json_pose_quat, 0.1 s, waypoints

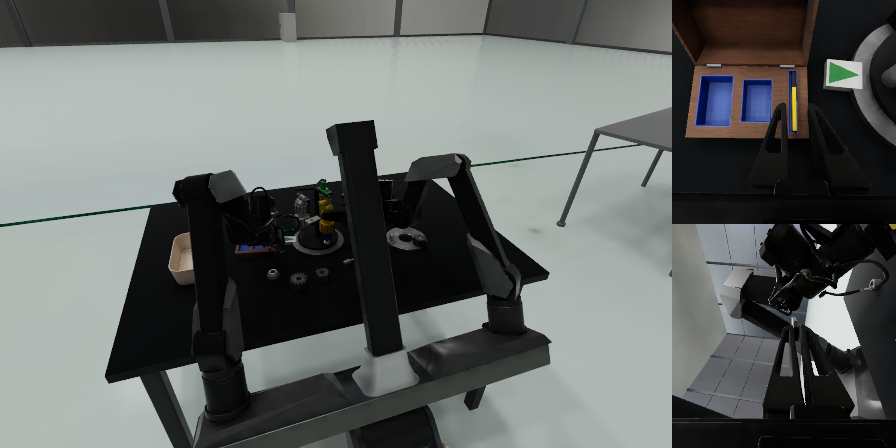R 302 28 184, 2 99 13, 4 13 -99, 3. L 418 183 61, 77 -15 -62, -20 -98 0, 16. Camera -512 246 680, 81 -25 -53, -29 -96 0
{"right": {"position": [0.302, 0.028, 0.184], "rotation": [0.751, -0.660, -0.007, -0.021], "gripper": 0.003}, "left": {"position": [0.418, 0.183, 0.061], "rotation": [0.042, 0.896, -0.091, 0.432], "gripper": 0.016}}

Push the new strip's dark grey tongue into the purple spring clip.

{"right": {"position": [0.295, 0.026, 0.205], "rotation": [0.751, -0.625, -0.183, -0.107], "gripper": 0.000}, "left": {"position": [0.361, 0.156, 0.123], "rotation": [0.234, 0.877, -0.133, 0.398], "gripper": 0.017}}
